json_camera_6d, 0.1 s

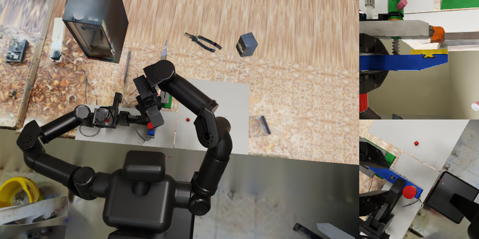R -124 -36 1233, 0 28 96, -92 39 -11, 43. L -130 9 1347, 100 9 -1, 2 -27 -96, 26. Camera 1445, 0 -28 -96
{"right": {"position": [-0.124, -0.036, 1.233], "rotation": [0.401, 0.880, -0.256, -0.916, 0.385, -0.111], "gripper": 0.043}, "left": {"position": [-0.130, 0.009, 1.347], "rotation": [0.092, -0.958, 0.272, 0.017, -0.272, -0.962], "gripper": 0.026}}

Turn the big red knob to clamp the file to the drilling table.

{"right": {"position": [-0.124, -0.036, 1.233], "rotation": [0.402, 0.879, -0.256, -0.916, 0.386, -0.111], "gripper": 0.043}, "left": {"position": [-0.129, 0.005, 1.348], "rotation": [0.091, -0.958, 0.271, 0.017, -0.271, -0.962], "gripper": 0.000}}
